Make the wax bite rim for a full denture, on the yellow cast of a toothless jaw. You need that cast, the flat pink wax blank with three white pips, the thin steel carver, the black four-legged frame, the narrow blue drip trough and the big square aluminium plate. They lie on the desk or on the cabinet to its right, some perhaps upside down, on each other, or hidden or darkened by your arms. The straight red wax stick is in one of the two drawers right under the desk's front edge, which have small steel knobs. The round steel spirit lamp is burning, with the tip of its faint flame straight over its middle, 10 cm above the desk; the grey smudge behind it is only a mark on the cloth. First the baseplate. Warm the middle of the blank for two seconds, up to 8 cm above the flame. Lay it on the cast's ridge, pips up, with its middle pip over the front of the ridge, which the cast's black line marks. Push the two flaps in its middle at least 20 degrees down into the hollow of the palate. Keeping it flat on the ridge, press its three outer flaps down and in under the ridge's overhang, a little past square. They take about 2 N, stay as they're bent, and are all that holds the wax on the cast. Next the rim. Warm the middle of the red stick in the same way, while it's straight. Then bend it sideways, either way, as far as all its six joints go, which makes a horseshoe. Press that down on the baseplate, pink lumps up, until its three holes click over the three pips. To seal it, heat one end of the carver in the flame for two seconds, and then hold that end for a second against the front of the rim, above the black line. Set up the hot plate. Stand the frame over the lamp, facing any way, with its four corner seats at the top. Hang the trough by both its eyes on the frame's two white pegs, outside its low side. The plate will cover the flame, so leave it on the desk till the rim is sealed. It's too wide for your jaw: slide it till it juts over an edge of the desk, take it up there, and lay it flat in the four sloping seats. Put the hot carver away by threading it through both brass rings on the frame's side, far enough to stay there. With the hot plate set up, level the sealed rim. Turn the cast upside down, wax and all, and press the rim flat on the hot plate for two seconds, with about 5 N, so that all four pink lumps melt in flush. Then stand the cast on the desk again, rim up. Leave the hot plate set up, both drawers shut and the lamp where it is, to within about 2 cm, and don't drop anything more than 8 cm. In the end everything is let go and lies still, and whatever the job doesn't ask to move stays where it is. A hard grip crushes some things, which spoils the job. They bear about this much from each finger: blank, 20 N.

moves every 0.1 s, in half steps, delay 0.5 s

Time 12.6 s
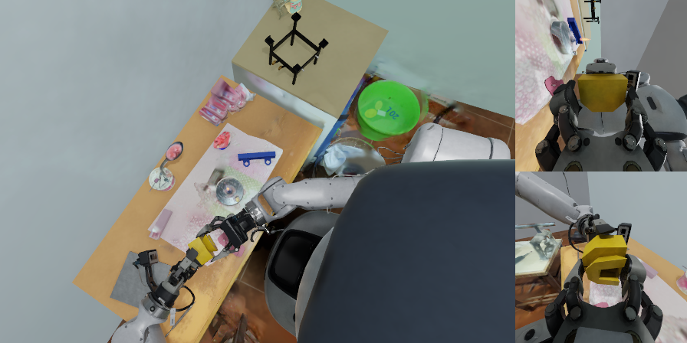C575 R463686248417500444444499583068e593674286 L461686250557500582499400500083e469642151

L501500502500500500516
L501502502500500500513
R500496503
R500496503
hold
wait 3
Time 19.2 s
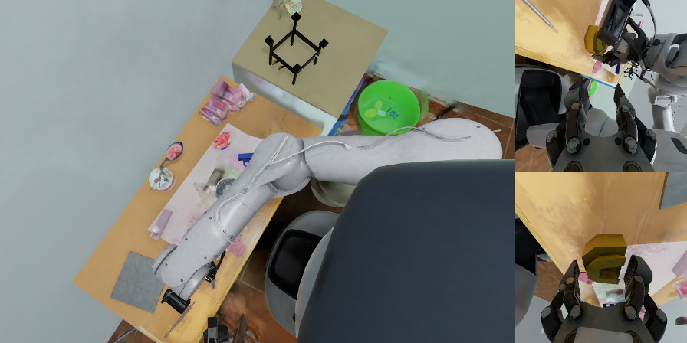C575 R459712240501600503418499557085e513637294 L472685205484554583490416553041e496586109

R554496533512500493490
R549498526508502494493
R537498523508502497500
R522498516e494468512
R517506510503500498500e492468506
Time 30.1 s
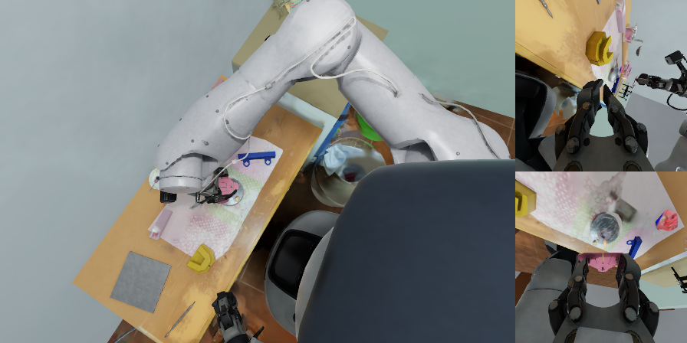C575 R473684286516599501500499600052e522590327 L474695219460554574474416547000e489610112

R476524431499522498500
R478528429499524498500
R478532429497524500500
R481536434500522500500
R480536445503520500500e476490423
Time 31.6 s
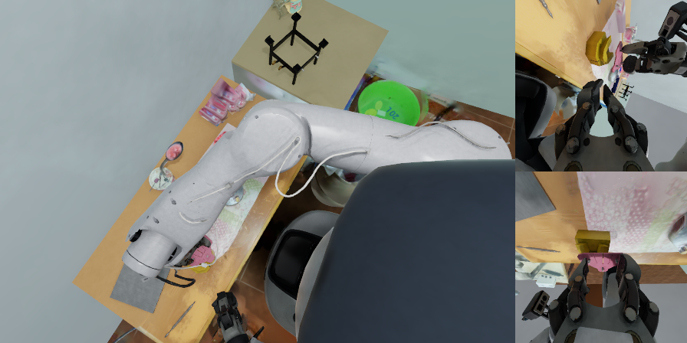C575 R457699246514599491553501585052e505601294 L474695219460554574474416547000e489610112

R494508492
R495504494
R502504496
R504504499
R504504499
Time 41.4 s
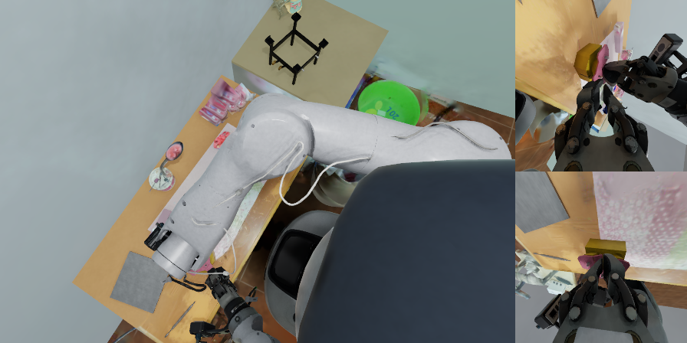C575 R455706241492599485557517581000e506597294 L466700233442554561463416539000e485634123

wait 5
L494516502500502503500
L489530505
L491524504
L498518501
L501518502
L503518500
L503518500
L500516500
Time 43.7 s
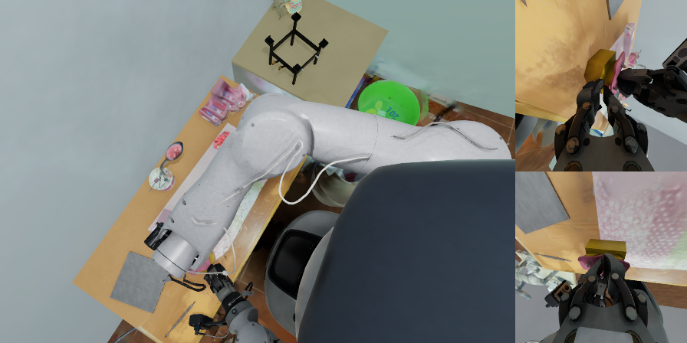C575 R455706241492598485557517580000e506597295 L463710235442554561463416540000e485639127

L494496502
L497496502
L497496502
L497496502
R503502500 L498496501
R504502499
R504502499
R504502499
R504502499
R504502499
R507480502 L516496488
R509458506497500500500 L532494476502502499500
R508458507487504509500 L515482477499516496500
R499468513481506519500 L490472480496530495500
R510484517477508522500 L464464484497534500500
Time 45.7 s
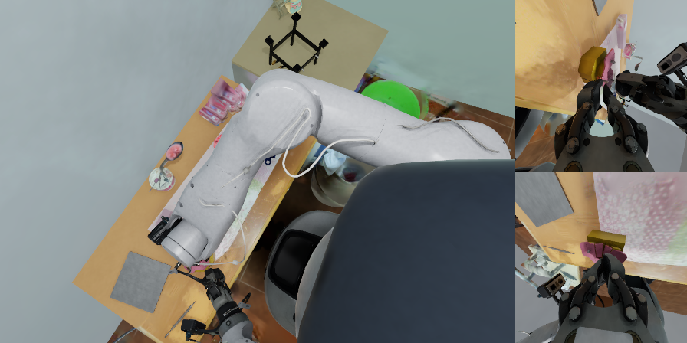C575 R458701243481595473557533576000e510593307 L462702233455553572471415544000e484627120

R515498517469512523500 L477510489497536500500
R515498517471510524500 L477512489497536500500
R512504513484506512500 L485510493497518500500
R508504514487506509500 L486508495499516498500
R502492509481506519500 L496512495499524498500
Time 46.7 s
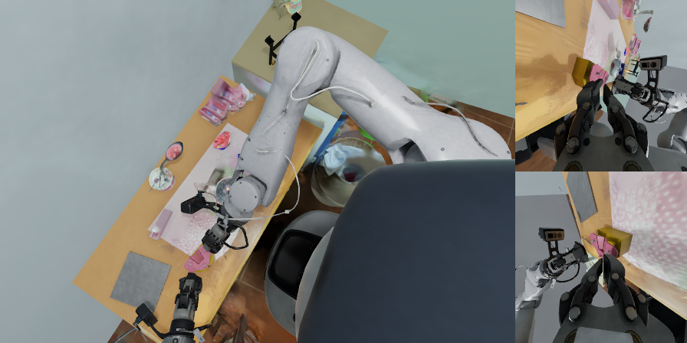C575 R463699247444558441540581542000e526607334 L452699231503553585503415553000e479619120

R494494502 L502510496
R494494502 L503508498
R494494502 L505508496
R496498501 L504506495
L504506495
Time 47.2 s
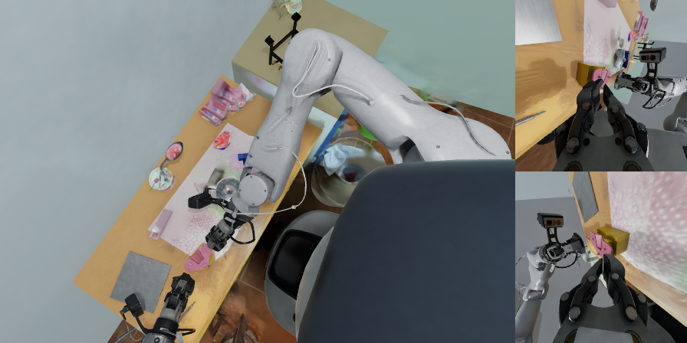C575 R465700248442555440540584538000e529611336 L449700231518553583513415552000e476622124

L502506496
L503506498
L503504498
hold
hold
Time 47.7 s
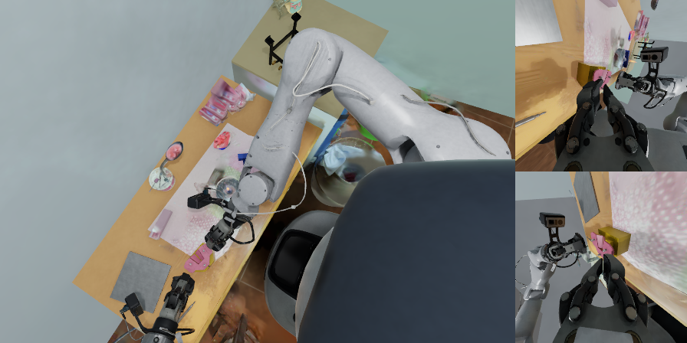C575 R464700248442554440539584538000e529611336 L449700231518553583512415551000e476623125

hold
R498512497500516500500 L499516513500516500500
R497526492502532499500 L496530525502532499500
R511532482498520497500 L491528524503522500500
R514530482498504497500 L488526511501506502500
R504524495 L497522502
R502520499 L501520502
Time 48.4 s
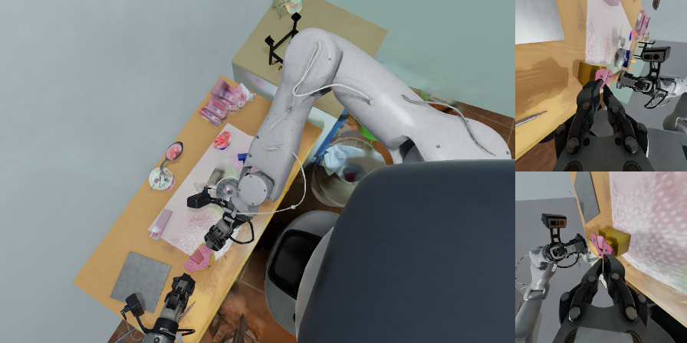C575 R462700250437554444540584537000e529613336 L451702230523554581514416552000e475624127

R500518497e503520498 L504516502
R499520496e503520498 L506514505
R499518496 L509508508
R495510494 L510506510
R493502490 L511502512
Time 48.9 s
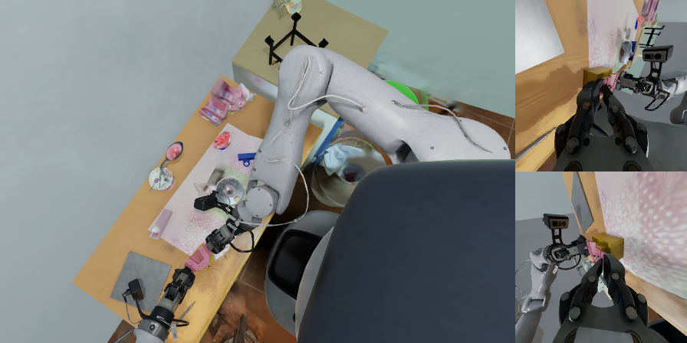C575 R463706247433554449544584532000e527619333 L449707234531552580519415549000e471630134

R495500489 L512500513
R497500492 L510498510
R500500493 L508498507
R499498496 L506498505
R499498496 L506498505
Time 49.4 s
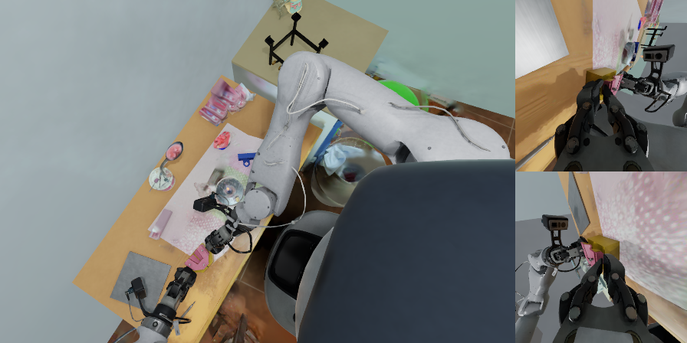C575 R462709247433555450544583533000e527621332 L450710235530553579519415550000e471631135

R499498496 L506498505
R499496496 L506498505
R515494507 L496496491
R526494515 L486494478
R528496521 L477496472
R525480524 L471478471
R524460522 L473458473
R512470516 L477468482
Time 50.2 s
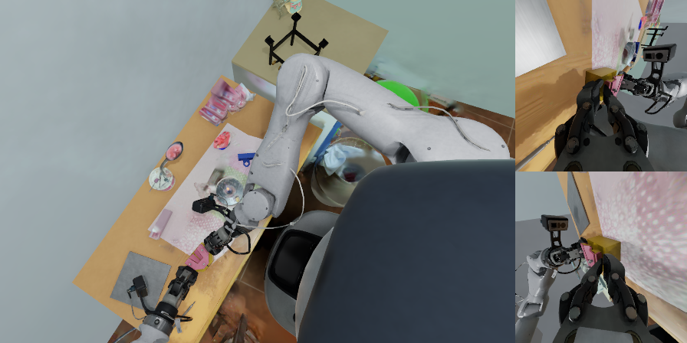C575 R462709246434555449545583533000e527621333 L451709236531552579519415549000e471631135

R503492510e514498512 L487490492
R503504508e509506506 L493498498
R505504504 L495500496
R504504502 L494500495
R504504502 L492500496
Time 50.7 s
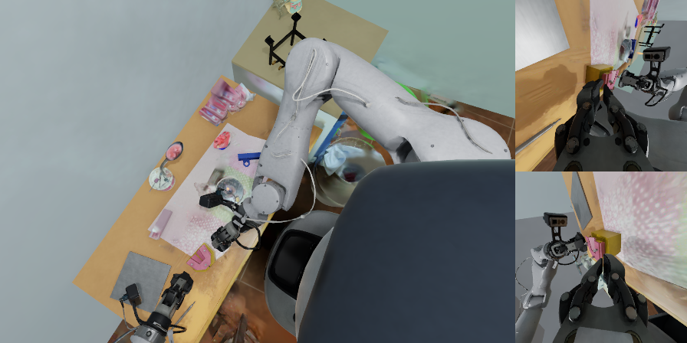C575 R467702249434554449544584532000e531618337 L447704230532552579519415549000e472628132

R504504502 L493500498
R503502500 L496500498
R501502502 L496500498
hold
hold
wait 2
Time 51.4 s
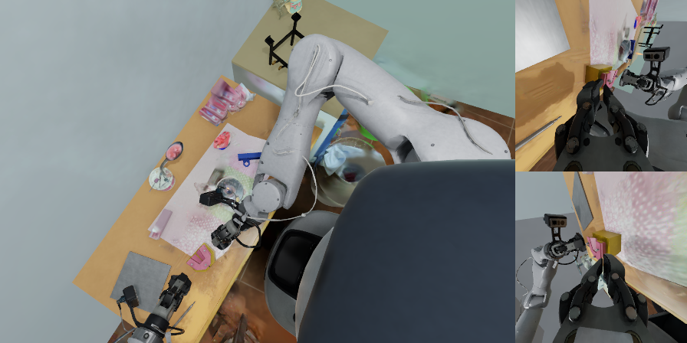C575 R468703250434555449544584532000e532617338 L447704230531552579519415549000e472628132

R505480534507500502514
R508458568512500503511
R518460576522502506511
R533476568530504510500
R529490536519502506500e531490519
R531494532521502505500e530496517
R542496544529504509500
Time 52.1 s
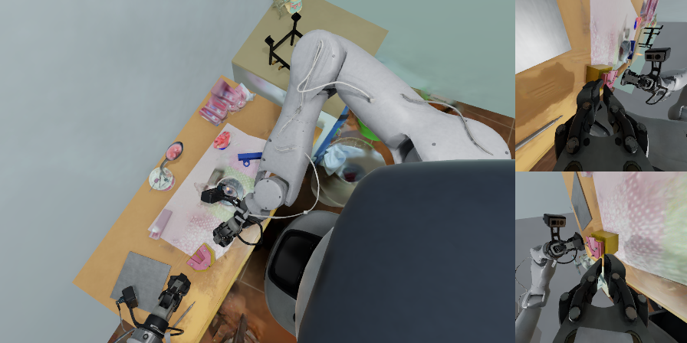C575 R469700256434557451544582536010e535614341 L447704230531553579519415549000e472627132

R536498528518500504500
R536498528520500503507
R542494544532502509507
R536498526521502505505
R539500526521502505505e522508509
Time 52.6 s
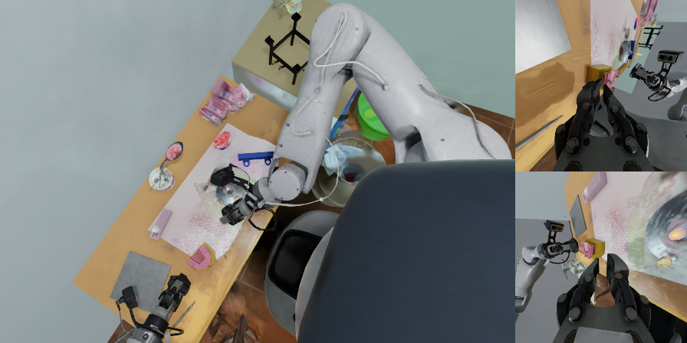C575 R478697270428562468539574555013e543608346 L446704230531553579519415549000e472627132

R548496539532502509500e524514509
R542502524517502503500
R541502519517502503500
R552500534530502507500
R545504517520500503500
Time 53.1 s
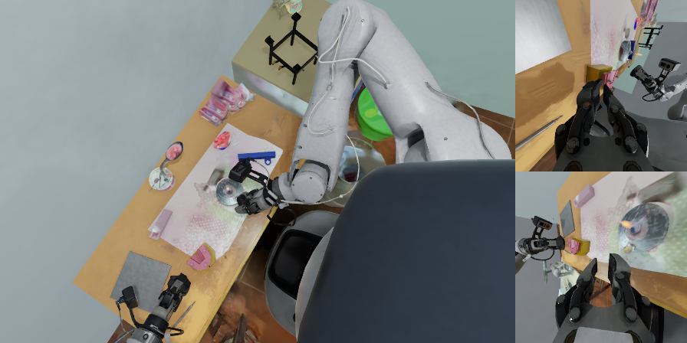C575 R486697278424563483536562569020e546607348 L446704230531553579519415549000e472627132

R546506516520500503505
R555498527530502507505e538548507
R547506513518502501500e546544508
R551506515518504501500
R558498525530502507500
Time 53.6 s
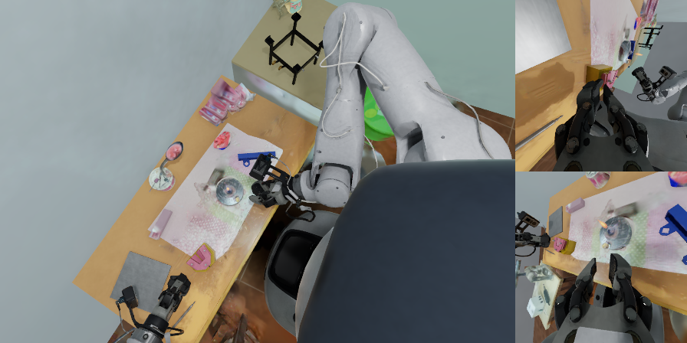C575 R498697285421561497535548581022e550611349 L446704230531553579519415549000e472627132

R550506510518502501500e555544504
R550510510518502501500e598552505
R562504527530506507500
R554512523520506500500
R553522518517506500506
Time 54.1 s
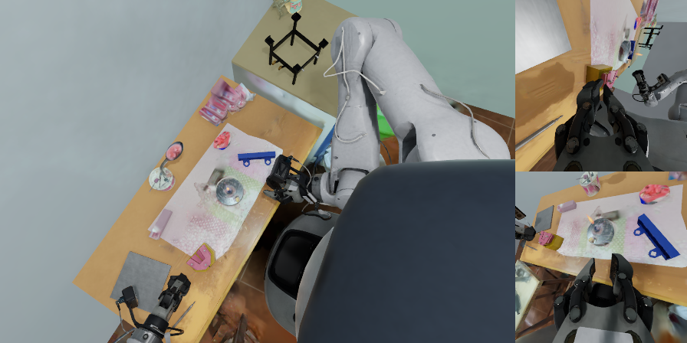C575 R509696292417554513533528590027e560621350 L446704230531553579519415549000e472627132

R553520518525504507506e599536477
R563552515521506502500
R556570509516504498500
R534552500509502498500
R522552493
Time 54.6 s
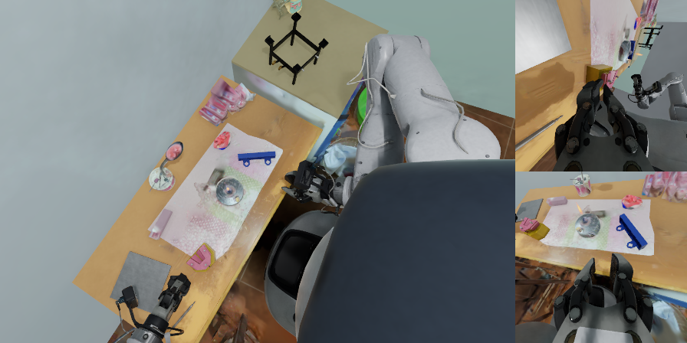C575 R519696295414545523532513594029e579632349 L446704230531553579519415549000e472627132

R515562489501500502500
R515568489e518540467
R510548490e523528473
R512540493
R508538494
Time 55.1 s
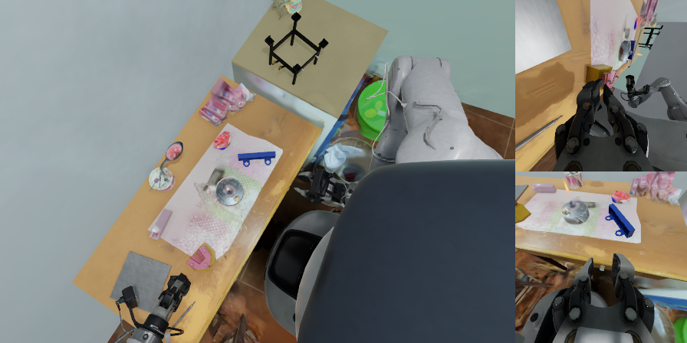C575 R531708297414541531535501594032e593641342 L446704230531553579519415549000e472627132

R506536495
R505528496e523516478
R504522495503500500500e529510479
R507520500
R505518496
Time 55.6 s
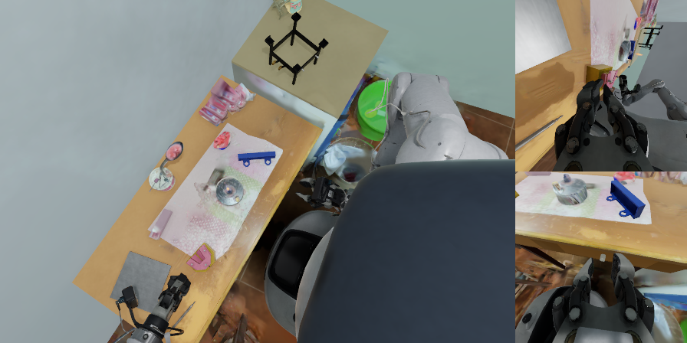C575 R533721295414540531534501594032e596648337 L446704230531553579519415549000e472627132

R500516497
R502514499e523506483
R502514499e527504483
R507512502
R503506500
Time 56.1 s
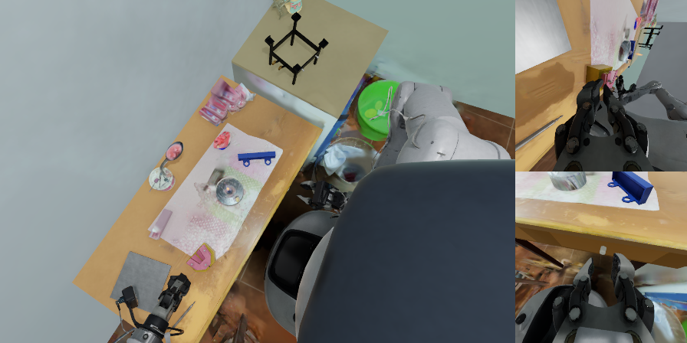C575 R535727294414540531534499594032e599651333 L446704230531553579519415549000e472627132

hold
hold
hold
hold
hold
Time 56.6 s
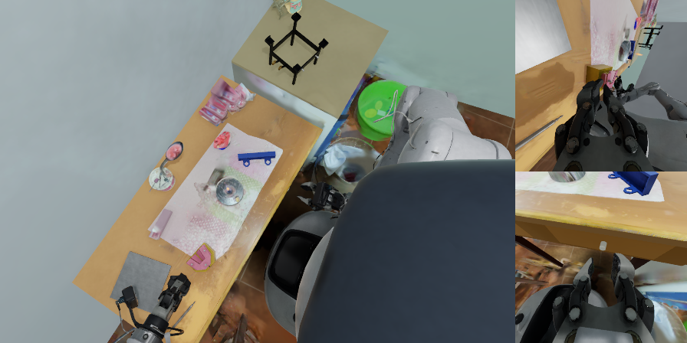C575 R535729294414540532534499594032e602652330 L446704230531553579519415549000e472627132

R485506503
R474512509
R467508512
R471506511
R479504508e508502494
R483504507e511502492
R490506507
R489506505
R486504505
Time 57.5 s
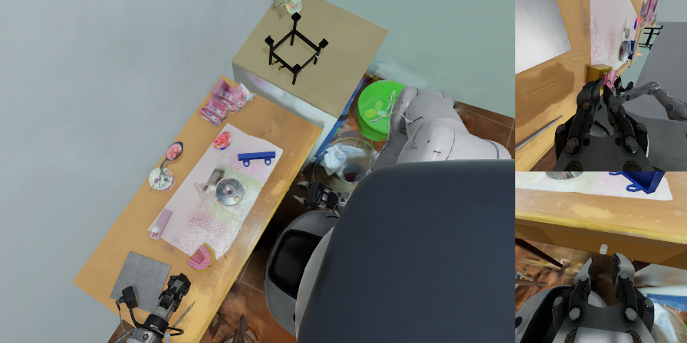C575 R531732295414540531534500594032e600653330 L446704230531553579519415549000e472627132

R485502506
R488500504501500502467
R494498502501500502467
R496498501500500500480
R496498501500500500486
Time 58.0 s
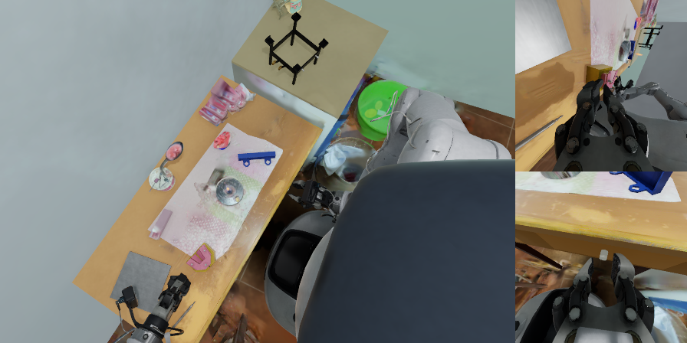C575 R528733297414540531534499594032e601653329 L446704230531553579519415549000e472627132

R496498501500500500486
R496498501498500501486
hold
hold
hold
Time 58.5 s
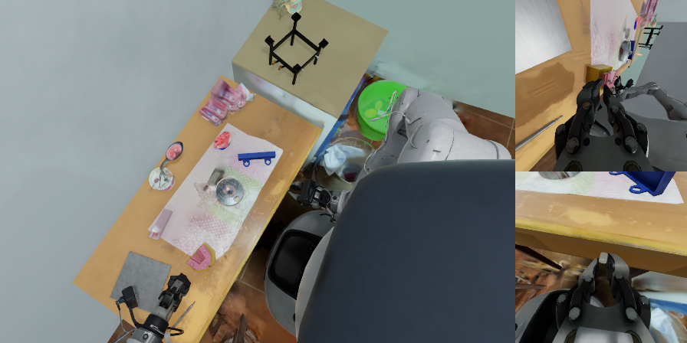C575 R527734297414540532534499594014e600654329 L446704230531553579519415549000e472627132

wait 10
R521498485
R547498470
R543498471
R545500470
R556498464e544502468
R546498468e545498470
R549500469
R556500464
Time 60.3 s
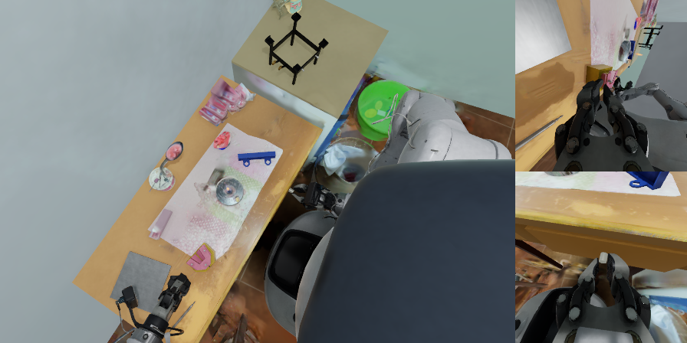C575 R532734293414540531534500594014e603654327 L446704230531553579519415549000e472627132

R545498470
R541500472e537494470
R543498471e544492462
R551500468
R532500479
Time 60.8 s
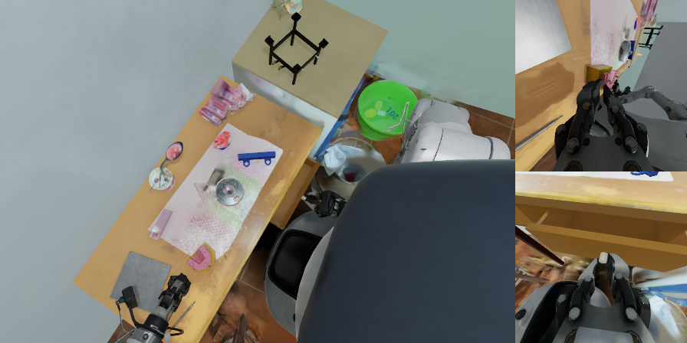C575 R544734286414539532534500594014e611654321 L446704230531553579519415549000e472627132

R523498483
R523498483e527492475
R524498482e533488471
R523500483
R519500486
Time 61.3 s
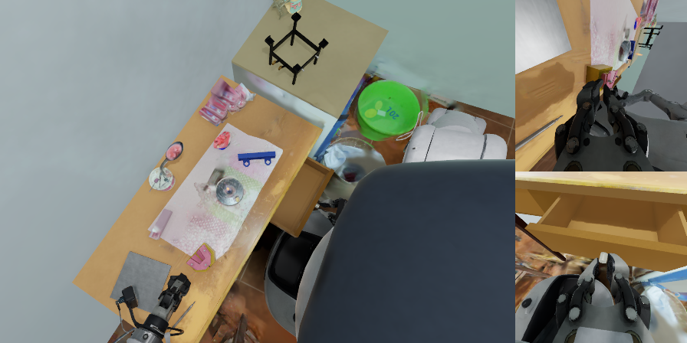C575 R553734281414539532534500594014e618653315 L446704230531553579519415549000e472627132

R516498488
R516498488e522490479
R515498487e525488474
R516500488
R510500490
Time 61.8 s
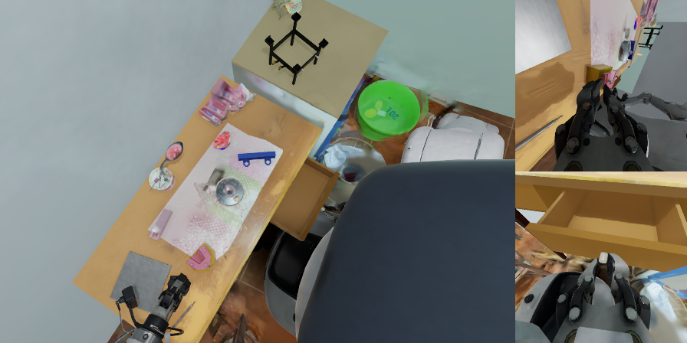C575 R557734278414539532534499594014e623652311 L446704230531553579519415549000e472627132

R504498495
R504498495
R504498495
R502498496
hold
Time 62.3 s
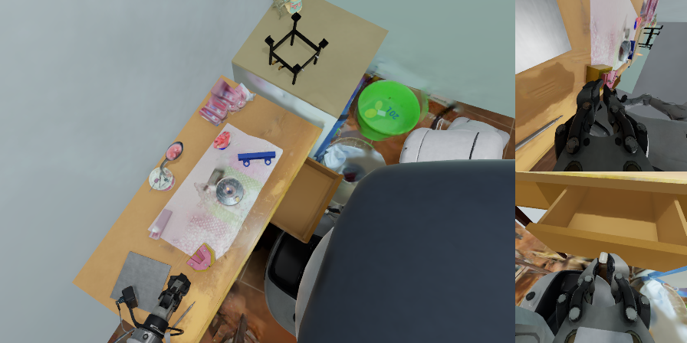C575 R560734277414539532534499594014e626650308 L446704230531553579519415549000e472627132

hold
hold
R475500513 L521500492498498511514
R450500530 L544500482498494524508
R437498536 L555500480497496522505
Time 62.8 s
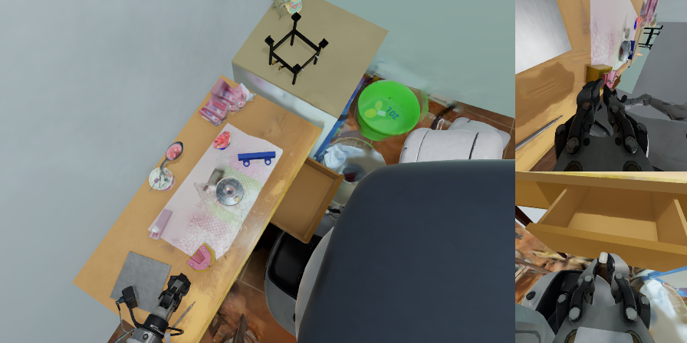C575 R560734276414540532534500594014e625650308 L446704230531553579519415549000e473626130

R434498539e489502515 L559500479497498520500
R432498540e491502514 L557498480498496524505
R440498537 L555502480495496521506
R437498536 L557502480495498521510
R431498541 L557500480498496524507
R436498537 L557502480497496520500
R437498536e488506507 L559506479495496524508
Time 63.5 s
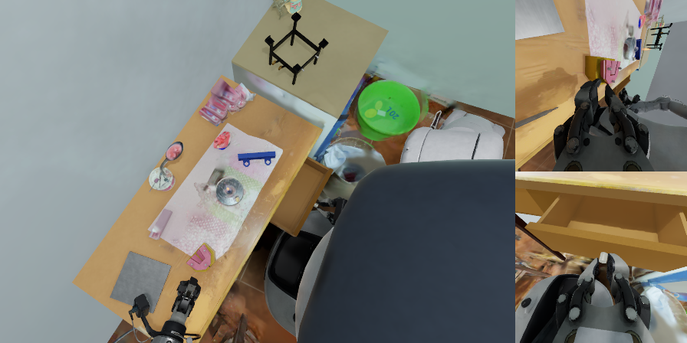C575 R548734284414540531534499594014e623650313 L456703226513559579535422552008e479619121

R432498540e489506505 L562508479496494532507
R456498528 L549506486499498516505
R469498518 L546512488498498514507
R470498517 L539518486496492532507
R475498513501500502516 L558526487496494532505
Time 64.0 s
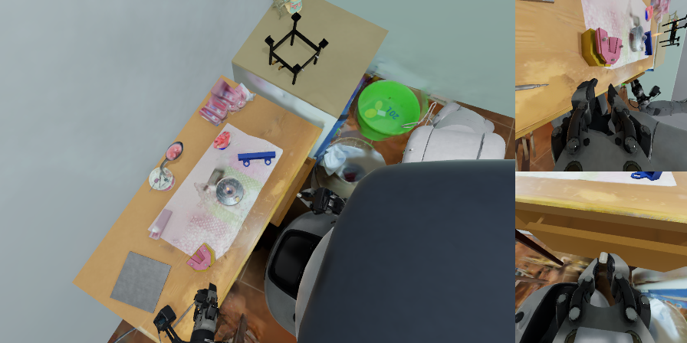C575 R534734292414540531534499594014e619651317 L467704221495563577550435557020e485612114

R488498507501500502516 L556530491497494530500
R492498503500502500513 L544536495495494531500
R495500506 L539544496495494531500
R496500508e507500490 L530548500496494532500e527584520
R497502510e509500488 L527554503496494532500e537588523
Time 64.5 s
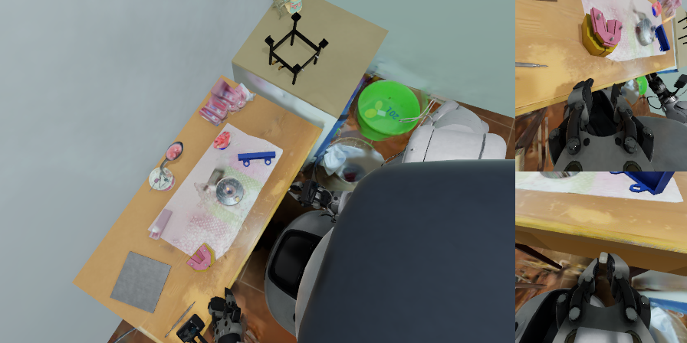C575 R527734297414540531534499594015e617652318 L477707217473561575563452562030e488615113

R502502506 L518550501497492530500
L517544500496494525500
L514536502498496521500
L511522502498498511500
L507518500499498508500
